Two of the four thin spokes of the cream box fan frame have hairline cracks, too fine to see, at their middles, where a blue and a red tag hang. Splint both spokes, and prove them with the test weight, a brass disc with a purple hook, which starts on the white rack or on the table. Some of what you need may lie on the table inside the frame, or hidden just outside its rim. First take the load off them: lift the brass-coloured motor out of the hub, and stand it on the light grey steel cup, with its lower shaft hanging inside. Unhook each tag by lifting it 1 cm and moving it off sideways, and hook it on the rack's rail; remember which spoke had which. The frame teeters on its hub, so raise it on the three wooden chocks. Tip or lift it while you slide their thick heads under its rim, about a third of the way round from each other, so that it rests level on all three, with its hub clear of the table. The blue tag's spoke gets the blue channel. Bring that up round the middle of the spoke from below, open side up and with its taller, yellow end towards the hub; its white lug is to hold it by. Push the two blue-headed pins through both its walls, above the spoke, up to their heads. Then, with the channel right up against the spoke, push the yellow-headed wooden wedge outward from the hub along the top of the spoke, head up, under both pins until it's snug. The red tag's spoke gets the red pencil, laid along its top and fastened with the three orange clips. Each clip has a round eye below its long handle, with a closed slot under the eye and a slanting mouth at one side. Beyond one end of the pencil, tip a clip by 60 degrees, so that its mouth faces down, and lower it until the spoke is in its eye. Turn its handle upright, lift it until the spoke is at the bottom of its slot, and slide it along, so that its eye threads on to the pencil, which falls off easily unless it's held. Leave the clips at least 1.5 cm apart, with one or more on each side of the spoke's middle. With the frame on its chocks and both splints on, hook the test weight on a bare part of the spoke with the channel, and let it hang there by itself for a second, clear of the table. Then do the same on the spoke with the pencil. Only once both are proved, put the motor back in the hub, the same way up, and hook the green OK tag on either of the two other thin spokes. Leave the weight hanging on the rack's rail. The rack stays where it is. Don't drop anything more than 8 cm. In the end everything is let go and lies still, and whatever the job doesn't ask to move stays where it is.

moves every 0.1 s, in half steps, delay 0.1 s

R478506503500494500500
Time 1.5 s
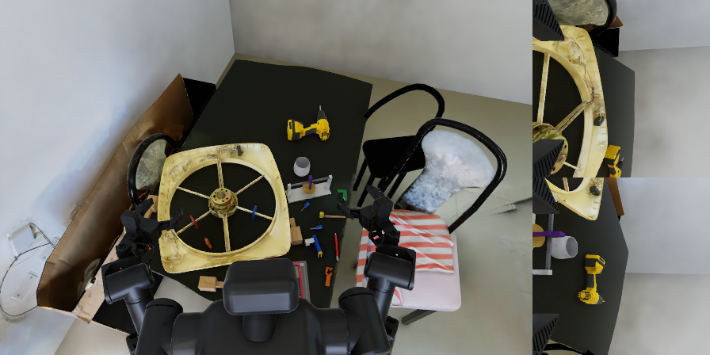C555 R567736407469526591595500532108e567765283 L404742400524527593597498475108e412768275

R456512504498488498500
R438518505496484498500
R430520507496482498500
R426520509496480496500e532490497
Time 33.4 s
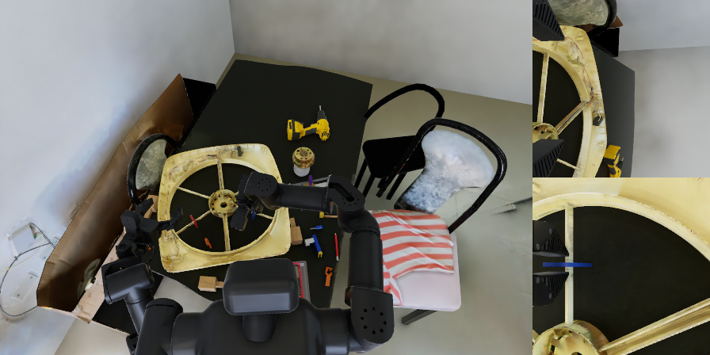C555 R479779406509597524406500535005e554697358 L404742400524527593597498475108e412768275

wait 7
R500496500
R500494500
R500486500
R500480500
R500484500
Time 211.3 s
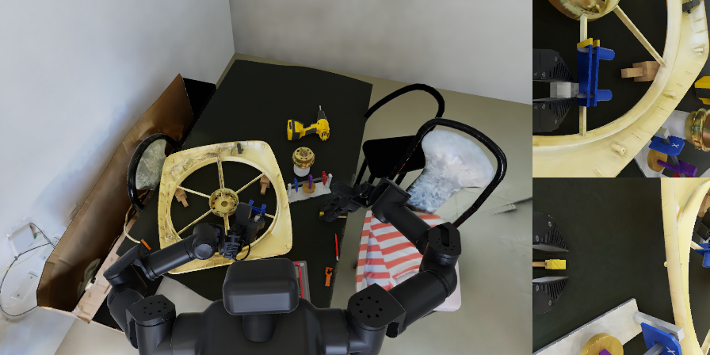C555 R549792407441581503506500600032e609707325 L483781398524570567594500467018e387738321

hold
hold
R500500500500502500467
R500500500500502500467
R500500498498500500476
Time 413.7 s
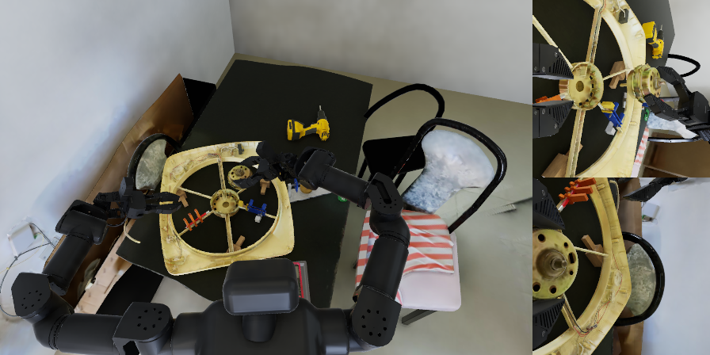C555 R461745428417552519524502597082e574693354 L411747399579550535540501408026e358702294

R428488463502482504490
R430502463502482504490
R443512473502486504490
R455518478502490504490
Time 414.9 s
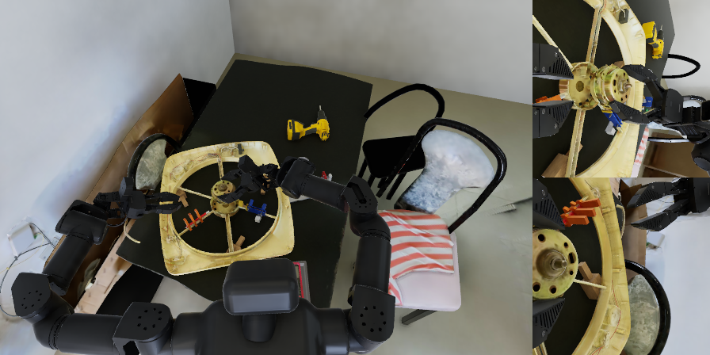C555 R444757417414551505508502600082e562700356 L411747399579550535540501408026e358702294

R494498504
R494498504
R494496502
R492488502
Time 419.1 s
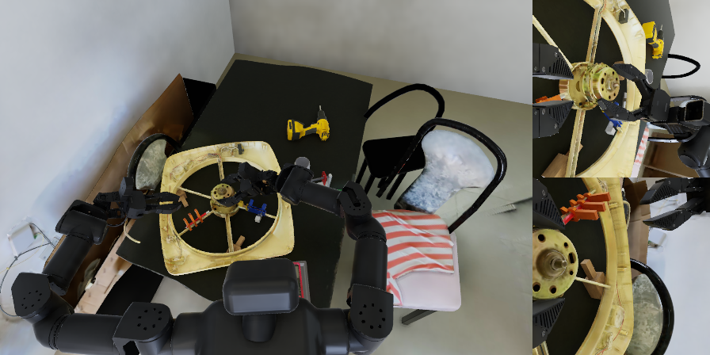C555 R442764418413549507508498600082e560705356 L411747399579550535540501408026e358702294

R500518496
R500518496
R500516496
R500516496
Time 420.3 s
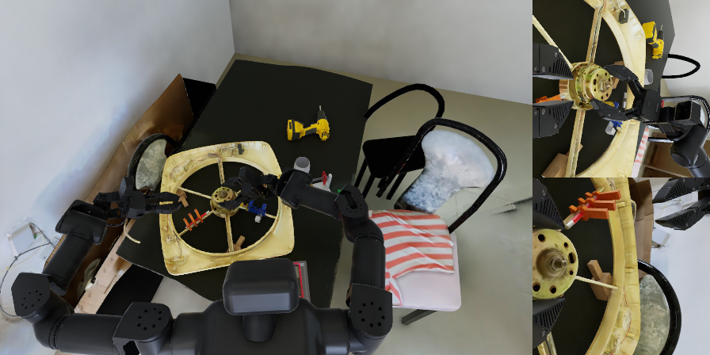C555 R442770417413549507507498600082e559708355 L411747399579550535540501408026e358702294

R506524494
R508524494
R508524494
R508522494
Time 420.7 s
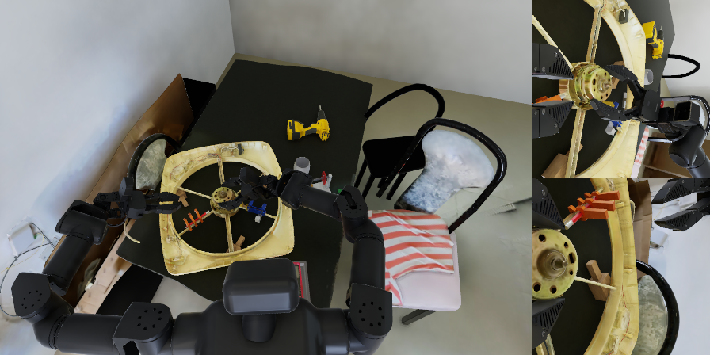C555 R442770417412548507507498600082e559709355 L411747399579550535540501408026e358702294

R508522494
R508522494
R508522494
R508522494
R508524494
R508524494
R506520496
R506520496
R506520494
R508520494
R506520496
R506520496
R508520496
R508520496
R506520494
R506520494
R506520496
R506520496
R508520496
R508520496
R506520496
R506520494
R508520496498500496522 L516500493500494496494
R508520496498500496522 L531498485502486490494
R506520494498500496520 L549500472503480484500
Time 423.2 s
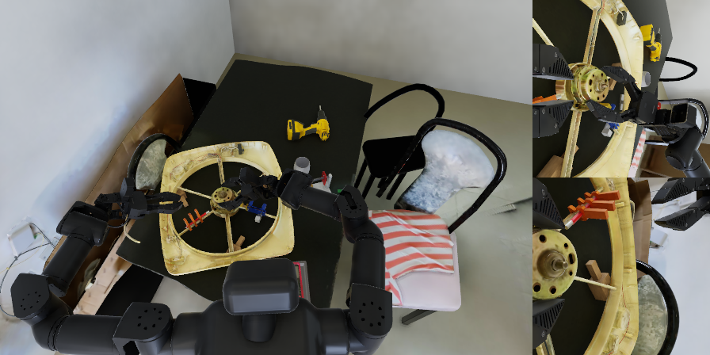C555 R442770417412548508507498600087e559709355 L413747399579548538543501410025e358701292

R506520494498500496511 L564502467505476480500
R506518496 L547504470503486486500
R518512495 L547504468501484484500
R530506493 L555496474505474480500
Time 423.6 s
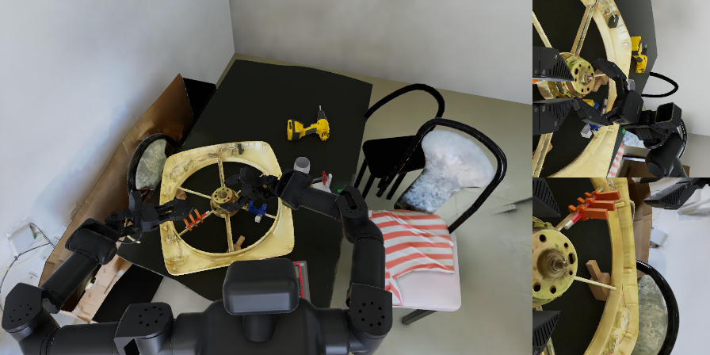C555 R443769417412548507507498600103e561709355 L424745395576535554559498419022e356698282

R526508495 L543506472501486486500
R538500494 L545504472501486484500
R554492490 L553496474505474480500
R546498498 L545504472501486486500
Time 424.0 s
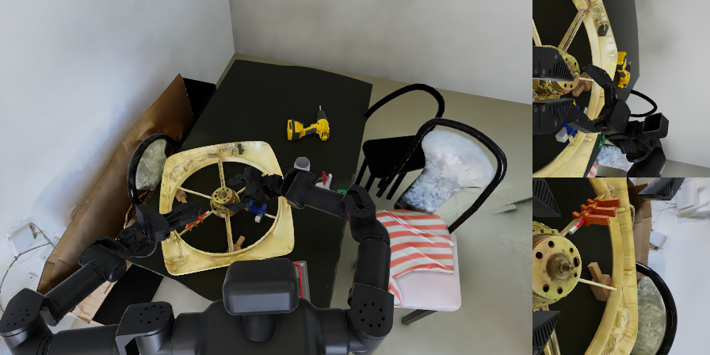C555 R450766417412548508507498600103e566706354 L434745390570524567570492430022e356698278

R544496494 L543504472501486484500
R553490486 L551496476505474478500
R544496496 L547506470499486484500
R520510497 L545504472499486484500
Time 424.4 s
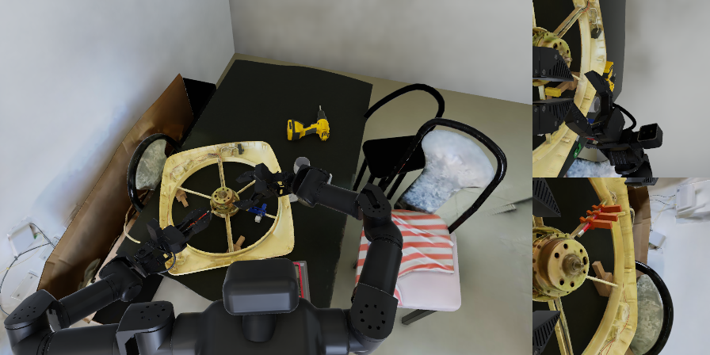C555 R458761417413548508508497600103e573703353 L443746385564515575577484438022e356701279

R504518492 L551496476505472480500
R506520492 L547504474501486484500
R504512496 L541504476499488486500
R504512496 L537498482503480484500
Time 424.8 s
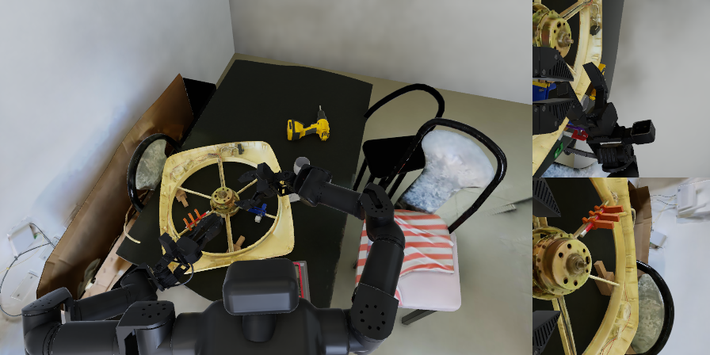C555 R458762416413548508507498600103e575703353 L450745382554507584583479448022e357707284

R504512498 L551502472501484482500
R504512498 L537504482501486488500
R504512496 L531502485500490490500
R504512498 L523500487500492492500e516540509
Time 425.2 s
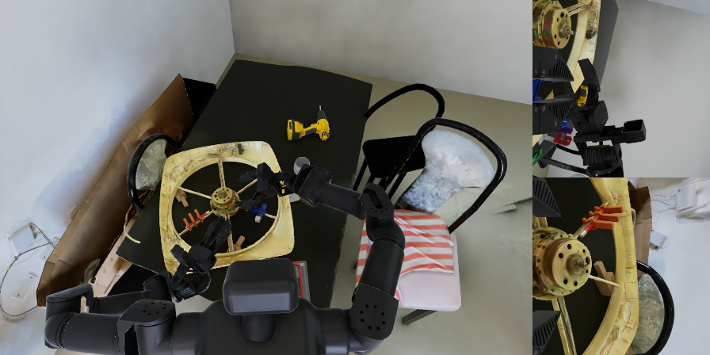C555 R458762416413548508507498600103e575703353 L458744379544501590586472458022e361716291

R504512498 L516502491500494494500e514536503
R504512498 L514500493500494494500
R504512498 L512500495502494494500
R504512498 L512500495502494496500
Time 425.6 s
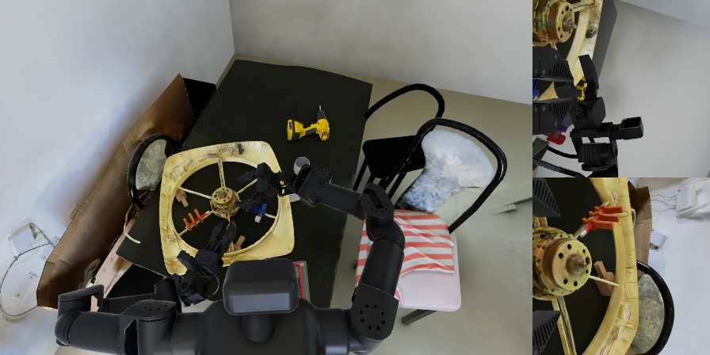C555 R458762416413548507507498600103e575703353 L462744376539498592587468462022e364724293

R504512498 L512502495500494496500
R504512498 L512500495
R504510498 L506500498
R502506498
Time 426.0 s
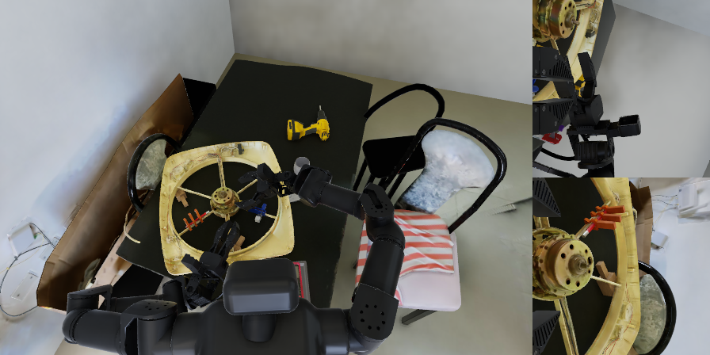C555 R458763416413549507507498600103e575703353 L464744376537497593587466464022e365727295

hold
hold
hold
R520492501498506498460
R536480504496510496460
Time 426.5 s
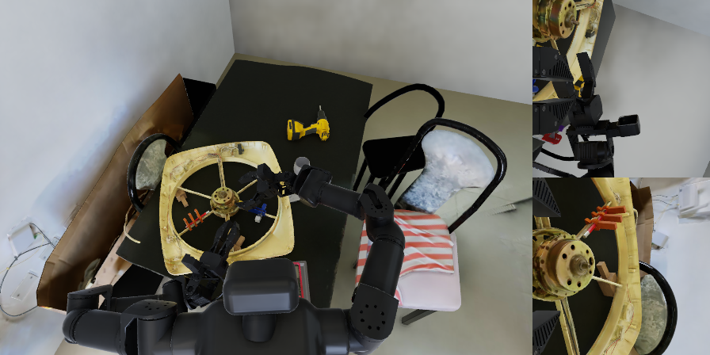C555 R459764415414550508509499600099e577701352 L464744376537497593587466464022e365727295

R566458509494518494460
R584444512490522494468
R582444512492522494483
R570450511494518494492
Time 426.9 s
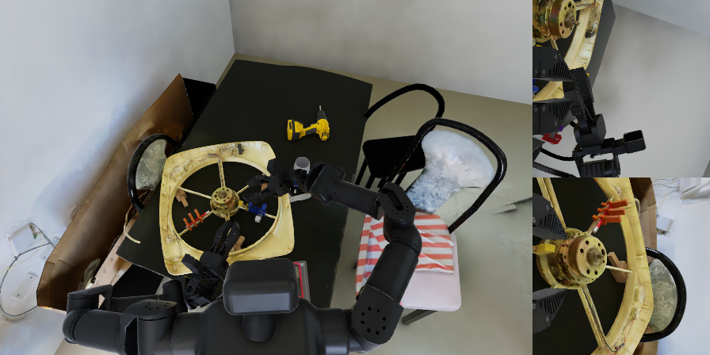C555 R475756417418555517524505597055e587695347 L464744376537497593587466464022e365727295

R562458507494516494500
R565462513494518494500
R566464511494518494500
R567466513494518494500
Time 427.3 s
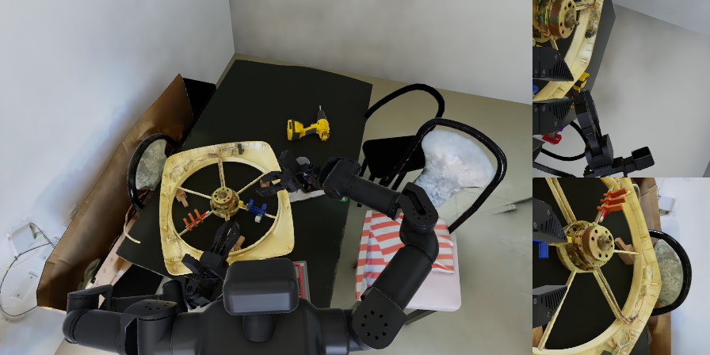C555 R488750419424561523536509593053e595689342 L464744376537497593587466464022e365727295

R567470513494518494500
R569474513494520494500
R569478513494520494500
R569482515494518494500
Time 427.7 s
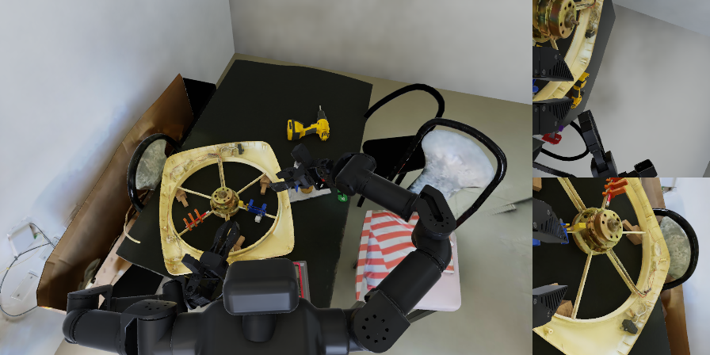C555 R502746421431566530549512586053e600685337 L464744376537497593587466464022e365727295

R569486515492518494500
R571488517492520494500
R573490517494520494500
R573492517494520494500
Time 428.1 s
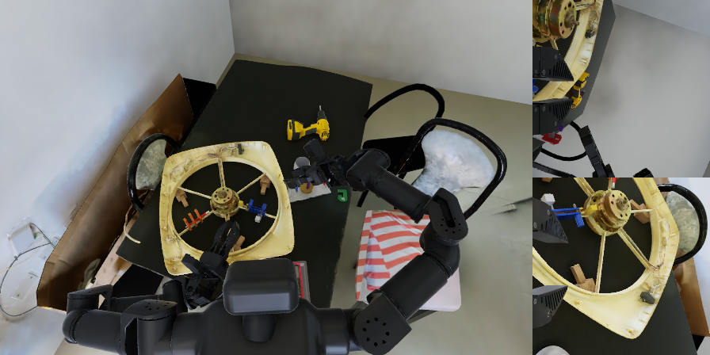C555 R517745423438571534560515579053e604683333 L464744376537497593587466464022e365727295

R573494517492520494500
R573494517492520494500
R575494517492520494500e508502490
R575496517492520494500e508504492
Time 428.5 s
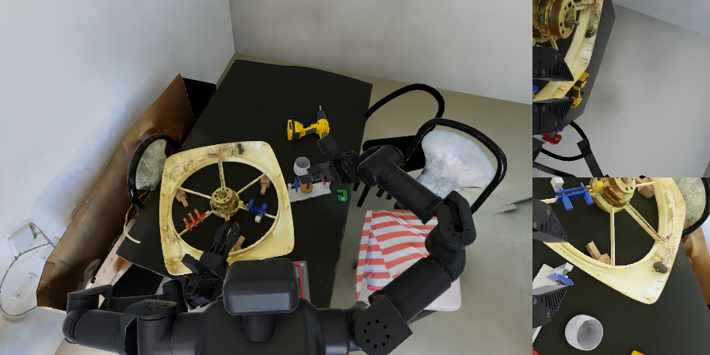C555 R532745426447577537571516568053e606682331 L464744376537497593587466464022e365727295

R573496517494520494500
R571496517494520494500
R573494517492520494500
R573496517492520494500
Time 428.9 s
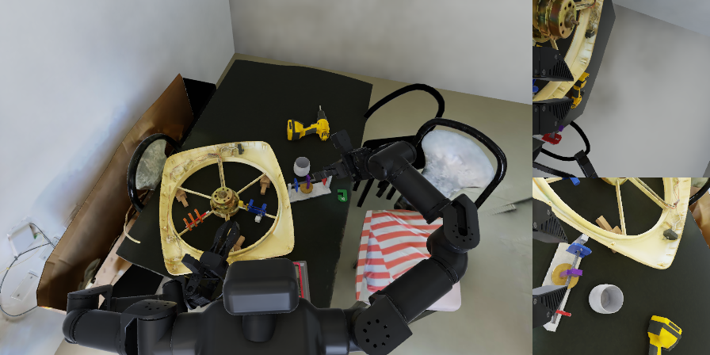C555 R545745428455580539580516558053e607681330 L464744376537497593587466464022e365727295

R573496517492518494500
R571498515492518494500
R571502515492520492500
R571508515490522492500
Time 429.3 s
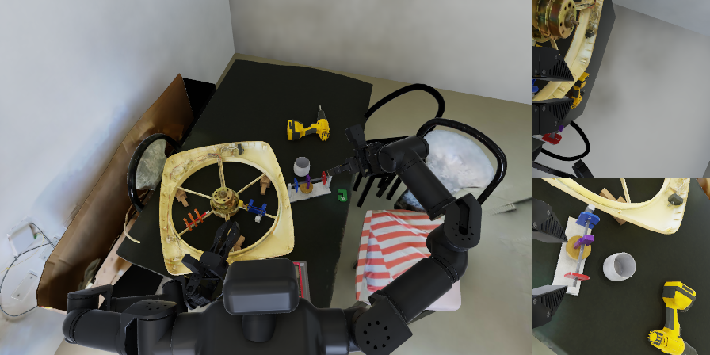C555 R562746431466586539589515544053e605680331 L464744376537497593587466464022e365727295

R565508515490522492500
R559522515490524492500
R555538514490526492500
R542536510490520492500
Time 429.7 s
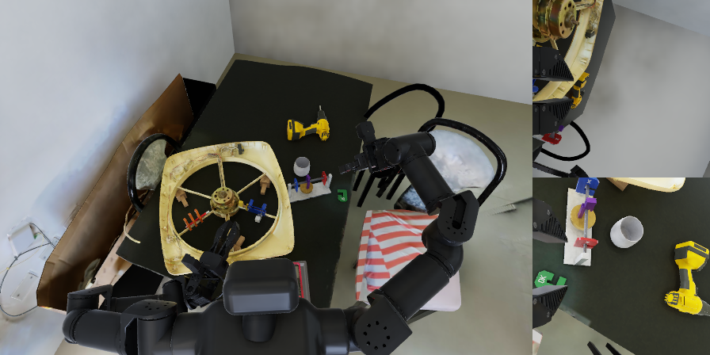C555 R573749434477589539595512530053e603679334 L464744376537497593587466464022e365727295

R526548507490518492500
R516562509490522492500
R514568505490520494500
R504568504490518494500
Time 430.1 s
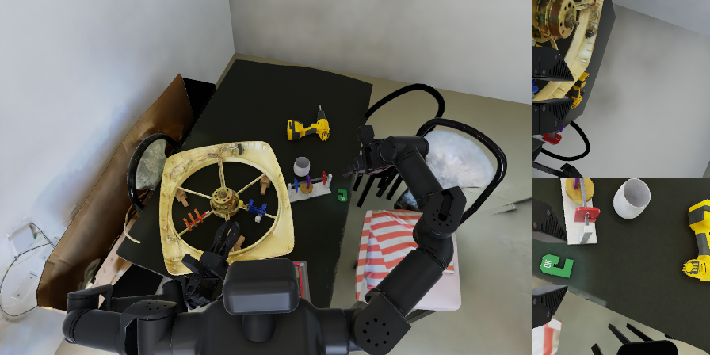C555 R579759435487593535599508514053e598682339 L464744376537497593587466464022e365727295

R496570504492518494500
R490570502492516494500
R496548500494510496500
R496538502496508496500
